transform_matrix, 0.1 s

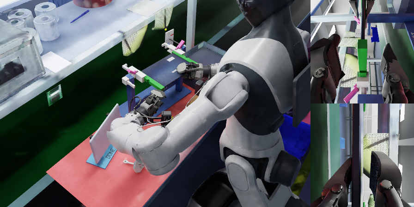R 354 26 301, 74 68 0, 0 0 100, 20. L 294 213 296, 8 -100 0, 1 0 -100, 48. Camera -311 890 1140, 49 -52 -69, -73 -69 0
right matrix: -0.677 -0.002 0.736 0.354 0.736 0.003 0.677 0.026 -0.003 1.000 0.000 0.301; gripper: 0.020
left matrix: -0.996 0.010 0.085 0.294 -0.085 -0.002 -0.996 0.213 -0.010 -1.000 0.003 0.296; gripper: 0.048

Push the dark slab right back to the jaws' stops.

right matrix: -0.677 -0.001 0.736 0.354 0.736 0.003 0.677 0.026 -0.003 1.000 -0.001 0.301; gripper: 0.018
left matrix: -0.998 0.004 0.065 0.284 -0.065 -0.003 -0.998 0.201 -0.004 -1.000 0.004 0.294
